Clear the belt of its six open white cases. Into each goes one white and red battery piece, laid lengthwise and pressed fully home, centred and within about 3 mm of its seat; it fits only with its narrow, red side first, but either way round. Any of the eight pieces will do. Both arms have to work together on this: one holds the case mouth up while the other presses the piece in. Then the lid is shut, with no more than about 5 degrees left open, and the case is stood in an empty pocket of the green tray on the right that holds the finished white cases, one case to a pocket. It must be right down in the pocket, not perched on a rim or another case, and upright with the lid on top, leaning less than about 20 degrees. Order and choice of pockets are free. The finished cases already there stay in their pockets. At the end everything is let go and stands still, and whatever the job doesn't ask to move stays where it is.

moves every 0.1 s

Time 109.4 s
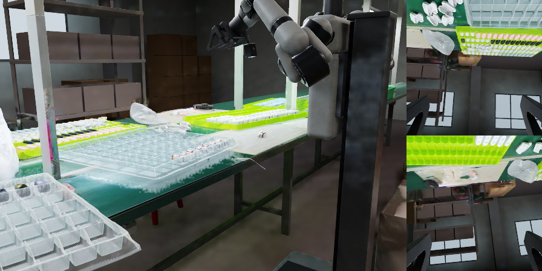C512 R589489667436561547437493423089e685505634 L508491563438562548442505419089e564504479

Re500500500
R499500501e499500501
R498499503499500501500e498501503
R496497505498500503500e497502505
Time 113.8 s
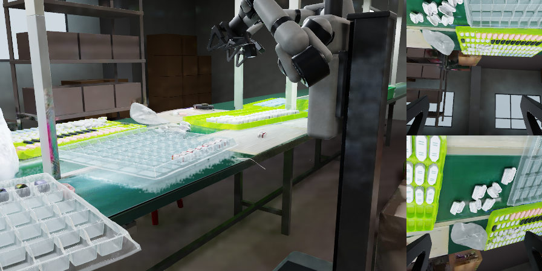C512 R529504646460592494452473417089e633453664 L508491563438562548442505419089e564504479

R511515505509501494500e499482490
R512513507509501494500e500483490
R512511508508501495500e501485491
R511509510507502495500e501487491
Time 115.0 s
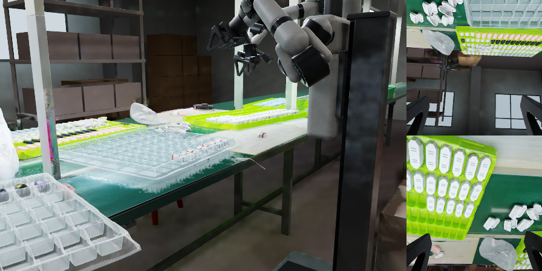C512 R542517653478596514446500416089e634442656 L508491563438562548442505419089e564504479

R498498501
R498498501
R498498500
R499499500
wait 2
Le499500500
L499500502501500499500e498500501
L498499504502501498500e496500501
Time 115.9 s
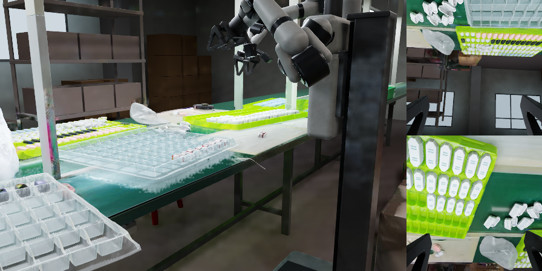C512 R541516653477596514446500416089e634442656 L508491564438563548442505419089e564504479

L497498507503501497500e493500502
L497497510504501496500e491500503
L497496513505502495500e488499503
L496496514506502494500e487499504
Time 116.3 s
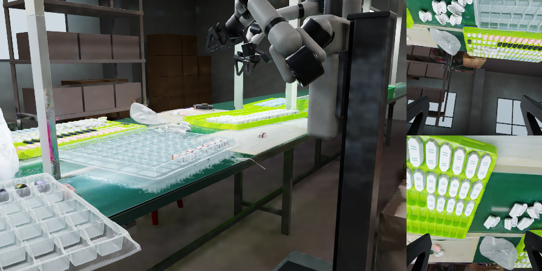C512 R541516653477596514446500416089e634442656 L506491567443564552441513420089e560504480

L496495516507502494500e485498505
L496493518507503493500e484497505
L496492520507504492500e481496506
L496491522508504491500e479495507
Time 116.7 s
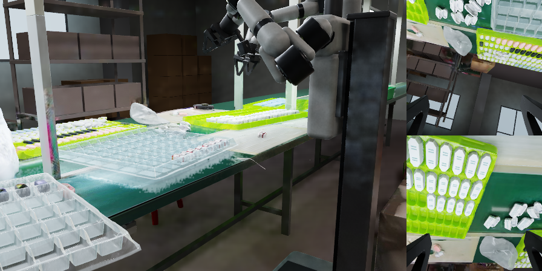C512 R541516653477596514446500416089e634442656 L504490574452564560440527424089e554503482

L496490523508503490500e480494507
L497489524507503489500e479492508
L497489524507503489500e478491509
L497489524507503489500e479490509
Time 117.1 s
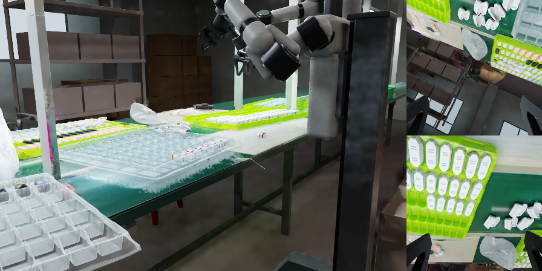C512 R541516653477596514446500416089e634442656 L503488583465565568443543430089e546501485

L497489525506503488500e479488509
L498488527505503487500e478485510
L499488527505502487500e478484510
L500488526504501486500e480483510
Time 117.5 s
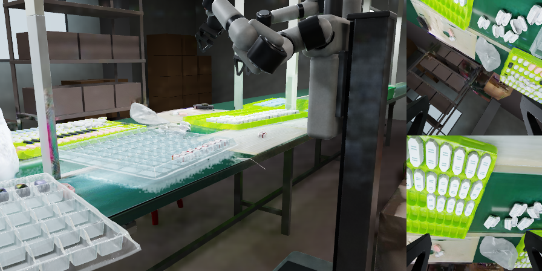C512 R541516653477596514446500416089e634442656 L502485594481565573451558435089e538496489

L501490525503501486500e481481510
L501491524501501486500e482479510
L502491523501500486500e484478510
L502492522500499486500e486476509
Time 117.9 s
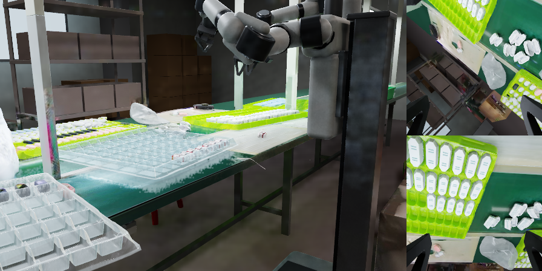C512 R541516653477596514446500416089e634442656 L503484602494567574463567436089e531489492

L502494521499498486500e488475509
L502497519497497486500e489474508
L503498517496496486500e492473508
L503499514496495487500e494473506
